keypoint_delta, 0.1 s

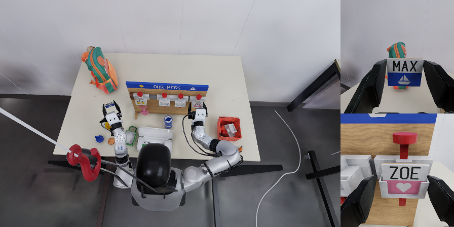R 149 854 492, -1 0 100, 100 1 1, 63. L -297 811 466, -37 -23 90, 92 0 38, 47. Camera 1069, 1 89 46, 100 -1 0

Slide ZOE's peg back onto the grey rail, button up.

R492499500500500498491499501 L500500500458500483541500517
